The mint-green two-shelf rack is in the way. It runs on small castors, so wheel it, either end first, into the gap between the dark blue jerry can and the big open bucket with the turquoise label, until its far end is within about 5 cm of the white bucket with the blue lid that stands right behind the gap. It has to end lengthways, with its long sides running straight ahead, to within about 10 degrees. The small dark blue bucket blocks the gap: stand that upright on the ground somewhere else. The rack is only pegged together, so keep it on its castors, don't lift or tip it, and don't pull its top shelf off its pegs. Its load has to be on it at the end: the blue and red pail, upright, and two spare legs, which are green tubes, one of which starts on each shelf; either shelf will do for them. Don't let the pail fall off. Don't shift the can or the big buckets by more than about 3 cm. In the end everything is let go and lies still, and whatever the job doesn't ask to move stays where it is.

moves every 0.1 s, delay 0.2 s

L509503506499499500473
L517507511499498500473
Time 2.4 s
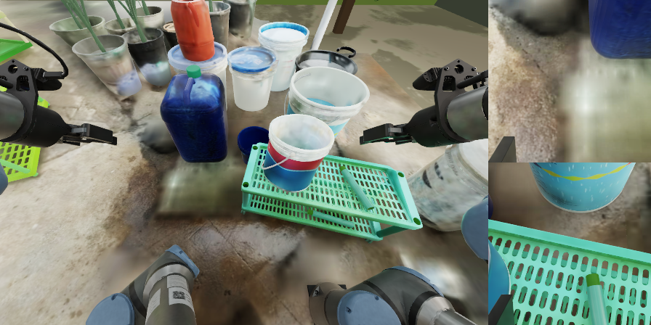C554 R588583331499586551600501501087 L407584331500587550600500501088

L534515520498495499474
L542520525497493499490
L554526530495490498500
L557530531494489498500
L561533530493487497500
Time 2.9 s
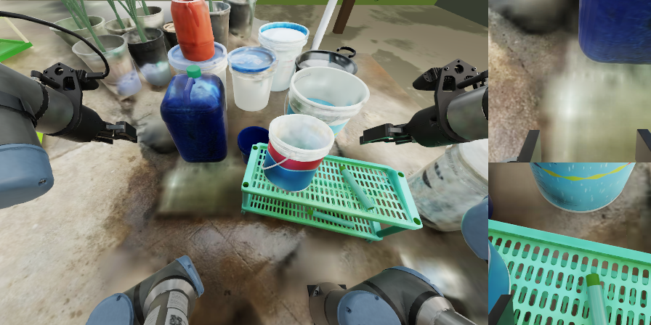C554 R588583331499586551600501501087 L422591340497589546600499510061

L560534530492486497500
L559532531492485497500
L559531533492484498500
L559528535492484498500
L560527537491483497500
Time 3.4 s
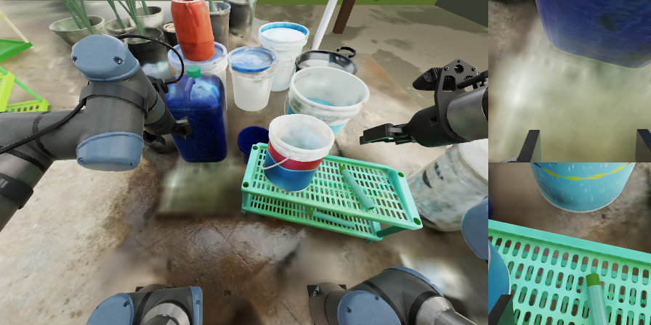C554 R588583331499586551600501501087 L450606354492594533595497532061

L559524539491483497500
L559522541491483497500
L557520543491484497500
L557519545491484497500
L557518546492484497500
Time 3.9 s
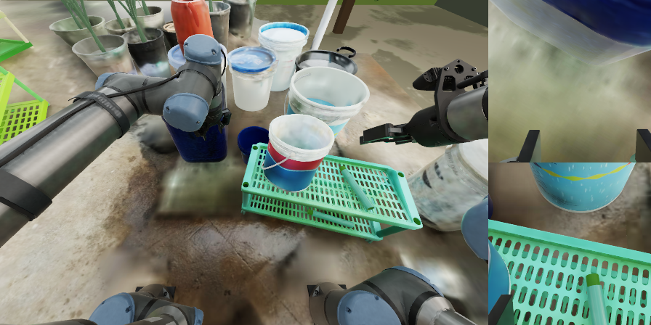C554 R588583331499586551600501501087 L477617372489598516582500557061

L557517547492485498500
L556518547493486498500
L556518547493488498500
L555521547494489498500
L554522548494490498500
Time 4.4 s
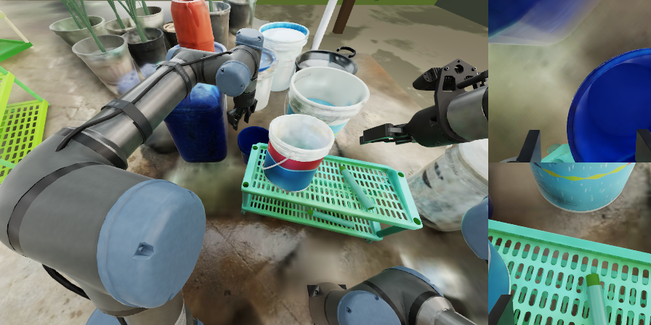C554 R588583331499586551600501501087 L503625393491600502567505574061

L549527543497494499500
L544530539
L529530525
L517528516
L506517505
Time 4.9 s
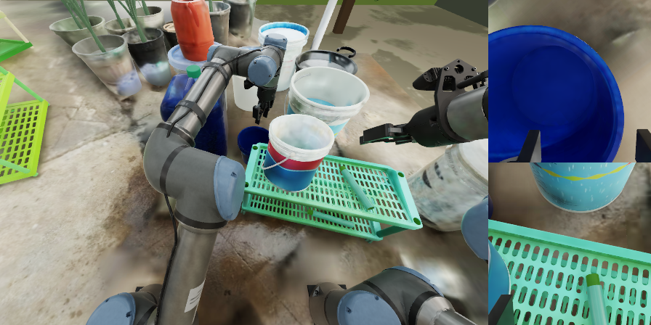C554 R588583331499586551600501501087 L525637412493600497561507579061

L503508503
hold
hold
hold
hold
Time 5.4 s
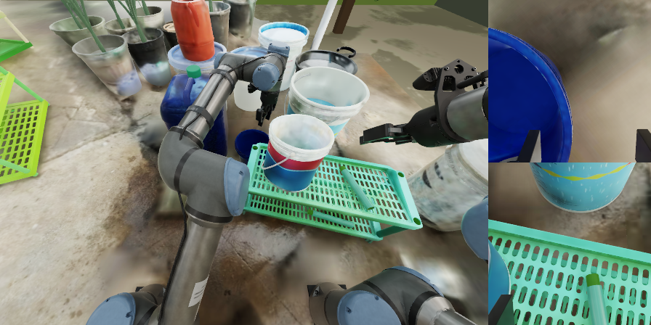C554 R588583331499586551600501501087 L526641413492600496560508579061

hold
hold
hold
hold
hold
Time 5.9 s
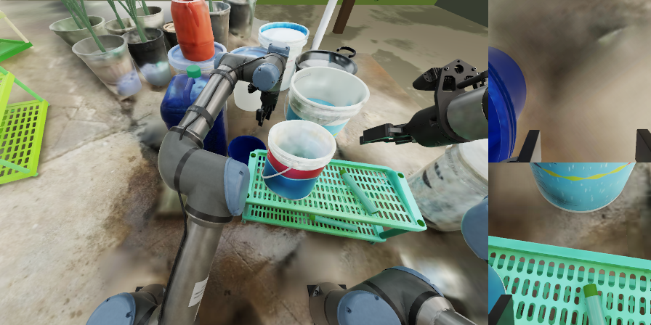C554 R588583331499586551600501501087 L526641413492600496560508579060

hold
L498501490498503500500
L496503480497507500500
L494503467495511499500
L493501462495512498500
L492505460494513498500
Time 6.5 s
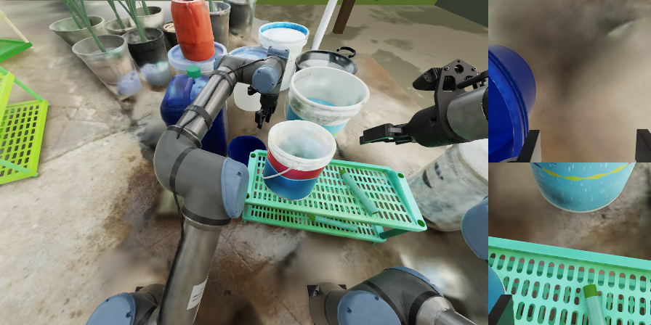C554 R588583331499586551600501501087 L525642407492599493566510574060

L492507461495514499500
L494518471495512499500
L496526479496511499500
L498529491497506499500
L498524496
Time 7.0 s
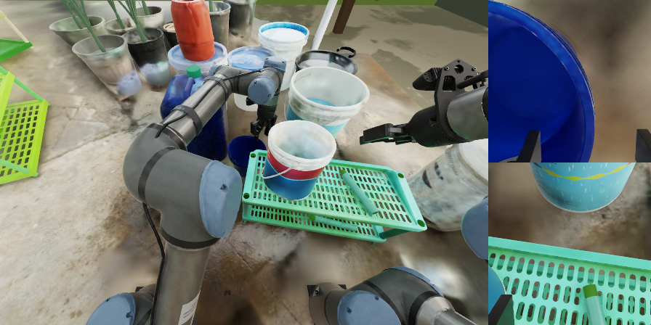C554 R588583331499586551600501501087 L522650392492599486579515559060

L500519500500500500470
L499521499500500500470
L499513500500500500460
L500506499500500500460
L500501500500500500471
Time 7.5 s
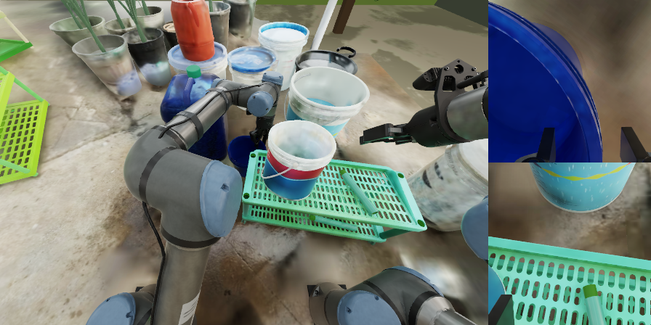C554 R588583331499586551600501501087 L521659391492599486581515557030

L500501500500500500482
L500501500500500500492
L500501500500500500492
L499500500500500500492
L499501499
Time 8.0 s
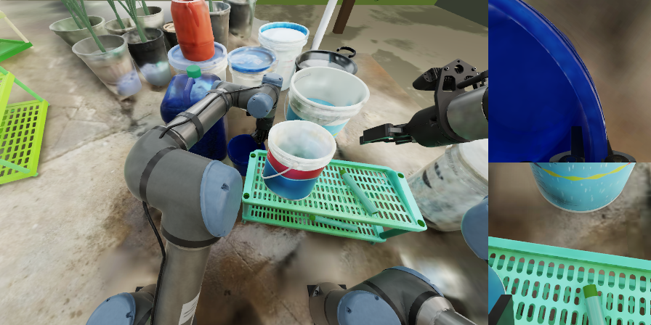C554 R588583331499586551600501501087 L521659391492599486581515557008

L500494506
L501488513
L502480522
L502477526
L502471524501500499493
L502468519502500498493
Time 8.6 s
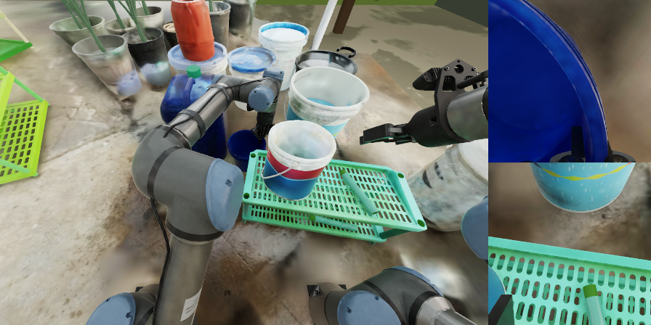C554 R588583331499586551600501501087 L523653398492599486581515557008

L503464512504500496493
L504463509504500496493
L504467505504500496493
L503468504504500497493
L501482501502500498493
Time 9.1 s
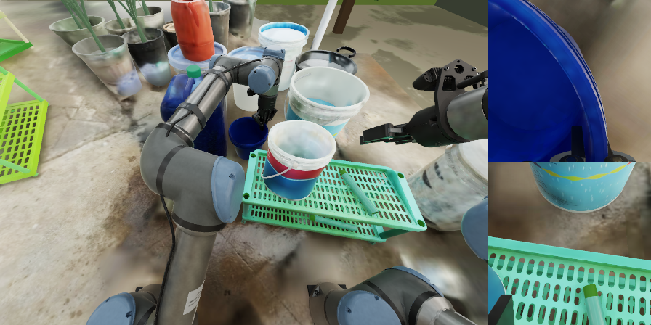C554 R588583331499586551600501501087 L525638404497600491581508558008

L500490501
L499497500
L499498500
hold
hold
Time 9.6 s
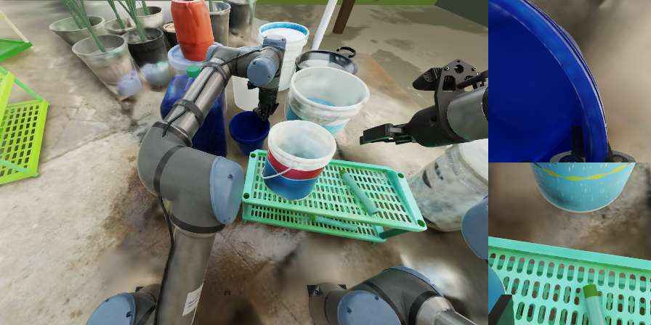C554 R588583331499586551600501501087 L525634404498600493581506558008

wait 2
L502485501503500498493
L505471502505500496493
L510449502508500493493
L512437502509500491493
L511425500511500490493
L509422498511500490493
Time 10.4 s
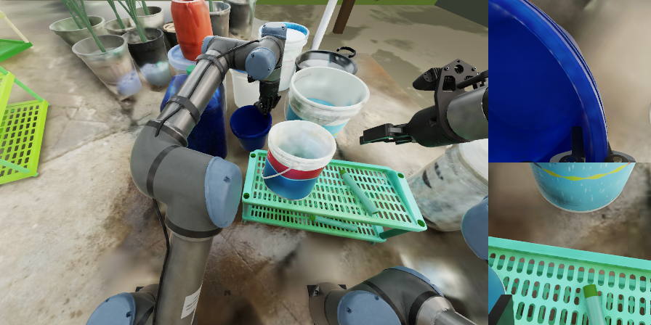C554 R588583331499586551600501501087 L528619405506600501581495558008

L501421489509499491493
L493422483507497492493
L474436470504495494493
L462447462502495496493
L449468452499494498493
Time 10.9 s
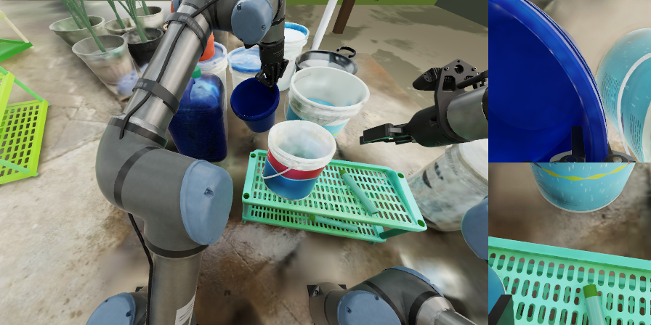C554 R588583331499586551600501501087 L527585399519597514578476558008

L445481449497494499493
L442501447494493502493
L443509447492493504493
L447525448490492506493
L450533448489492507493
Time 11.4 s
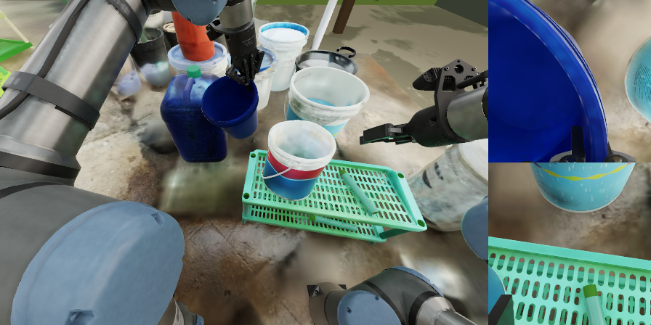C554 R588583331499586551600501501087 L502578376517598509572481567008

R508504498498501500472 L456544452489492508493
R517508496496501500472 L459549455488492509493
R531516493492502500473 L462557462489493509493
R538520491489503501488 L462560466490493508493
R545523489485505501500 L462563474493494506493
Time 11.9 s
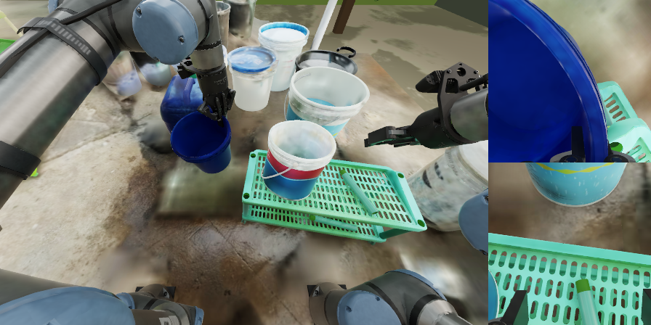C554 R594586330499588547600501499059 L481599355504600492563503577008

R546524489482505501500 L461564480495494505493
R547523489481506501500 L462567488497496503493
R547523488480506501500 L464569492498498502493
R548522488482506501500 L471570497
R548522488483505501500 L477570499
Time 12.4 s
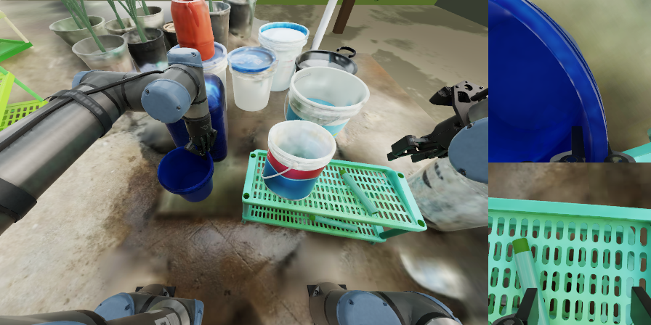C554 R615597324501598520599502490060 L463630346498599484557514581008

R545523489487504501500 L487560501
R542524490489503500500 L492550500
R530523494494501500500 L497534500
R519520496 L498526500
R507512499 L499512500
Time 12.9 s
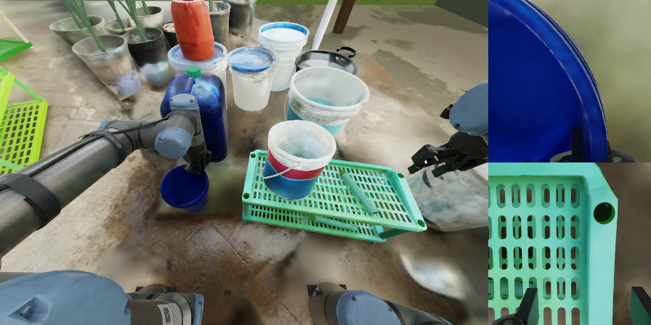C554 R635608319500600500599500484060 L457655346498599484557514581008

R502506499 L499506500
hold
hold
hold
hold
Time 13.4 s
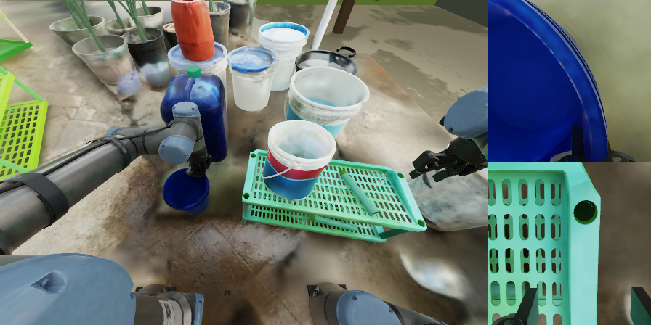C554 R636611319500600500599500484060 L457658346498599484557514581008

R501510500 L500499500500500500540
R502520500 L500499500500500500540
R502533500 L500498500500500500540
R502538500 L500497500501500500529
R502535500 L500488500501500500516
R501527499 L500479500
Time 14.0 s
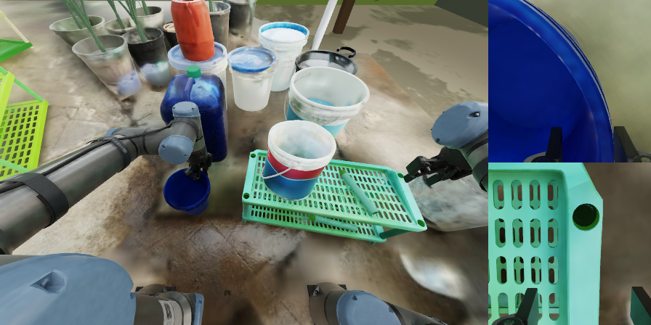C554 R637621319500600500599500484060 L457658346498599484557514581046

R501520500500500500485 L499463500
R500518500500500500485 L498453499
R501511500500500500460 L489444489
R500505499500500500460 L480444480
R500501500500500500460 L474451473
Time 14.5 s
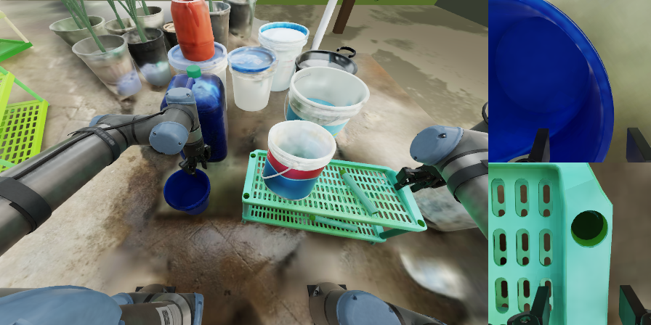C554 R637631319500600500599500484045 L456642345498599484557514581050

R500501500500500500470 L474459474
R500501500500500500472 L480471479
R500501500500500500472 L485478484
R500501500500500500472 L493489492
L497495497
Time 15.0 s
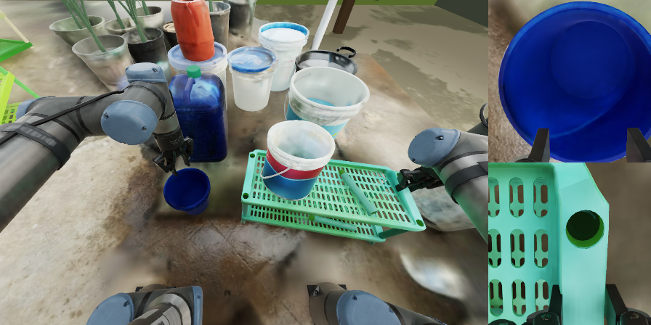C554 R637631319500600500599500484028 L445625334498599485557514581050

hold
hold
R498500497500503500490
R495500494500505500490
R490500489500509500490
R487500487500510500490
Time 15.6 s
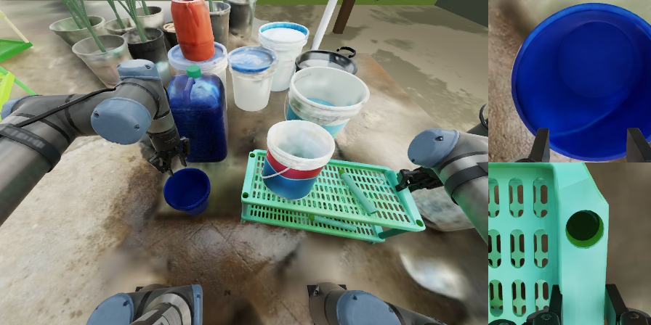C554 R637631318500600500598500481028 L444624334498599485557514581050

R482500483500514500490
R479500480499516500490
R473500478499519500490
R470500477500520500490
R466500478500520500490
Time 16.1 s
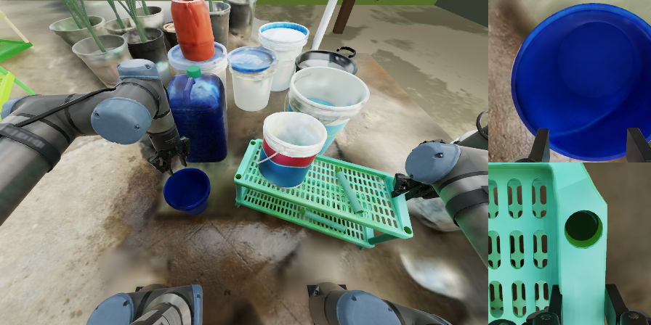C554 R628631310500600500592500460028 L444623334498599485557514581050

R465499479500520500490
R461499483500520500490
R459500485500520500490
R453500489500519500490
R450500491500519500490
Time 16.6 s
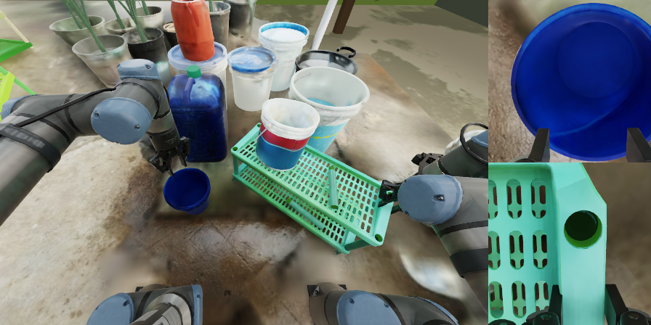C554 R611631302500600500574500432028 L445623334498599485557514581050

R447499494500518500490
R447499496500517500490
R447500498500514500490
R446500500500514500490
R447500502500513500490
